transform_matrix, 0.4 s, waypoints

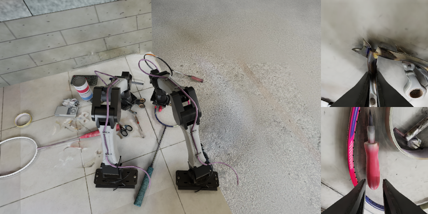R 391 -13 30, -3 -1 -100, -29 -96 2, 24. L 382 174 14, 0 -1 -100, 72 -70 0, 8. Camera -176 -6 970, 51 0 -86, 2 -100 2
right matrix: 0.957 -0.290 -0.031 0.391 -0.290 -0.957 -0.013 -0.013 -0.026 0.022 -0.999 0.030; gripper: 0.024
left matrix: 0.699 0.715 -0.001 0.382 0.715 -0.699 -0.007 0.174 -0.006 0.004 -1.000 0.014; gripper: 0.008

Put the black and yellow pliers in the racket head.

right matrix: 0.959 -0.283 -0.013 0.383 -0.284 -0.959 -0.006 -0.042 -0.010 0.010 -1.000 0.083; gripper: 0.023
left matrix: 0.698 0.716 -0.005 0.380 0.716 -0.698 -0.006 0.171 -0.008 0.000 -1.000 0.074; gripper: 0.000
